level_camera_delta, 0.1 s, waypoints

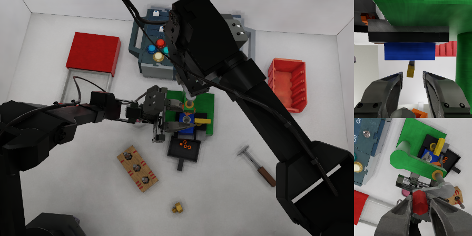R 21 503 249, 0 100 0, 34 0 -94, 17. L 50 682 207, 97 25 -4, 4 0 100, 33. Camera 774, 1 96 29, 100 -1 0

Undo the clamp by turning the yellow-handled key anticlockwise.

R502501501501501500483 L510503498499500500502
